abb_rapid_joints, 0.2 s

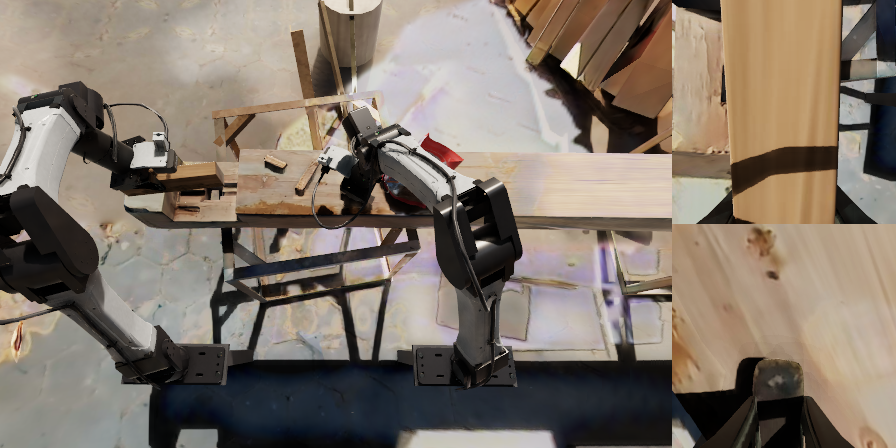R joints 27 126 94 -48 -11 -37, 392 -67 25, 6 24 -97, 91 -42 -5, 23. L joints 17 118 99 -75 19 102, 376 353 104, 2 -34 -94, -100 -10 2, 31. Camera 38 -22 812, 32 -1 -95, 1 -100 1
T_ROB_R: MoveAbsJ [26.9,126.3,94.1,-48.4,-10.8,-37.0], vmax, fine, tool0;
T_ROB_R: g_MoveTo 23.1;
T_ROB_L: MoveAbsJ [16.7,118.0,98.5,-75.4,19.1,101.5], vmax, fine, tool0;
T_ROB_L: g_MoveTo 31.0;

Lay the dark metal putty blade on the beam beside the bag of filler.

T_ROB_R: MoveAbsJ [26.9,124.7,91.7,-43.8,-11.2,-38.0], vmax, fine, tool0;
T_ROB_R: g_MoveTo 17.5;
T_ROB_L: g_MoveTo 0.0;
